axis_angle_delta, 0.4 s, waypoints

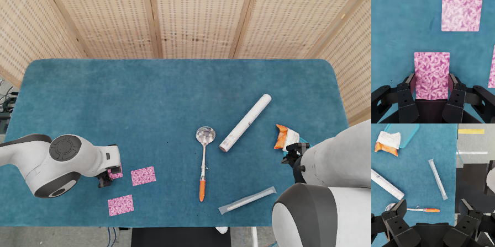R 329 -243 323, 1 -1 -100, -100 -5 -1, 85. L 372 293 16, 0 -1 -100, -96 -29 0, 53. Camera 243 -3 873, 37 2 -93, 6 -100 0

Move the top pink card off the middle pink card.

left position: -0.1 0.1 0.1; rotation: 0.95 0.21 -0.22 0.4; gripper: 4.2
